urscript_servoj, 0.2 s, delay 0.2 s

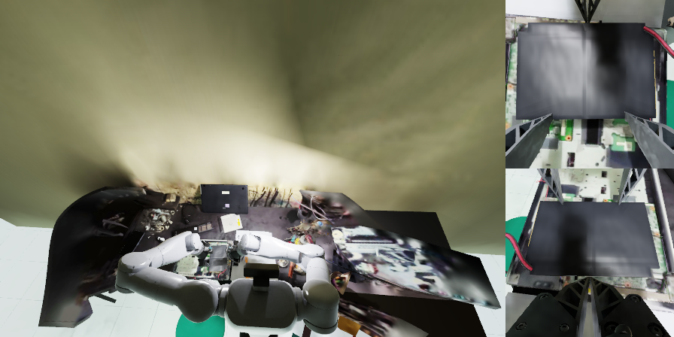R joints -42 -77 3 -86 27 43 26, 287 192 49, -3 56 -83, 100 7 1, 0. L joints -16 -13 59 -106 -26 14 -38, 276 312 50, 2 -25 -97, -100 -8 0, 78. Camera -126 6 1315, 67 4 -74, 5 -100 -2
servoj([-0.7399, -1.3526, 0.0456, -1.4934, 0.4746, 0.7498, 0.4506]) # right
rq_move(255) # right
servoj([-0.2722, -0.2198, 1.0355, -1.8492, -0.4458, 0.2374, -0.6586]) # left
rq_move(2) # left

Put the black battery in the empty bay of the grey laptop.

servoj([-0.8283, -1.6554, 0.0691, -1.2280, 0.5194, 0.6399, 0.3209]) # right
servoj([-0.2701, -0.0794, 0.9830, -1.5868, -0.2982, -0.1154, -0.8639]) # left
rq_move(1) # left
